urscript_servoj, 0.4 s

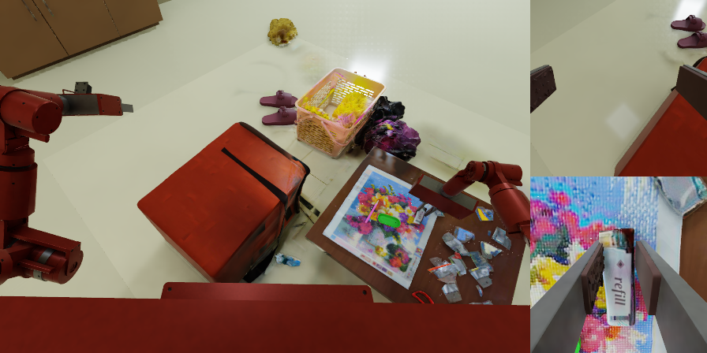R joints 144 -62 -121 -25 37 67 26, 554 -556 34, 15 -12 -98, -61 -79 0, 23. L joints -119 -82 107 -116 0 96 -20, 646 419 407, 75 2 -66, 3 -100 0, 94. Torso joints 229. Base. Camera 113 -5 841, 59 2 -81, 2 -100 -1
servoj([2.5210, -1.0889, -2.1042, -0.4429, 0.6407, 1.1708, 0.4476]) # right
rq_move(194) # right
servoj([-2.0856, -1.4389, 1.8667, -2.0176, -0.0043, 1.6680, -0.3422]) # left
rq_move(0) # left
set_torso([0.229])
set_base([0.000, 0.000, 0.0000])

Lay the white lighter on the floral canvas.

servoj([2.5389, -1.1109, -2.0890, -0.4068, 0.6246, 1.1761, 0.4401]) # right
rq_move(226) # right
set_base([0.000, 0.000, 0.0005])
